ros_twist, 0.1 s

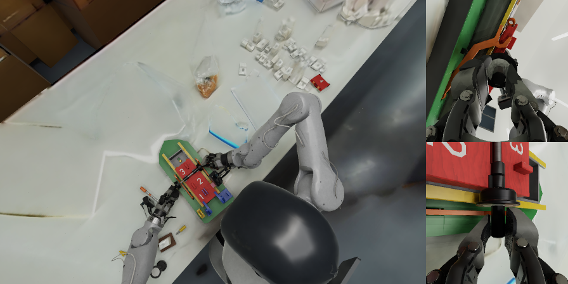R 400 -95 84, 60 62 -51, 70 -10 70, 16. L 421 93 86, 31 -92 -22, 45 -7 89, 16. Camera 209 44 1186, 20 -22 -95, -74 -68 0

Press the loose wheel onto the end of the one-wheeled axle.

right_twist: {linear: {x: 0.000, y: 0.000, z: 0.000}, angular: {x: 0.00, y: 0.00, z: 0.00}}
right_gripper: {position: 0.000}
left_twist: {linear: {x: 0.001, y: -0.009, z: -0.001}, angular: {x: 0.00, y: 0.00, z: 0.00}}
left_gripper: {position: 0.000}
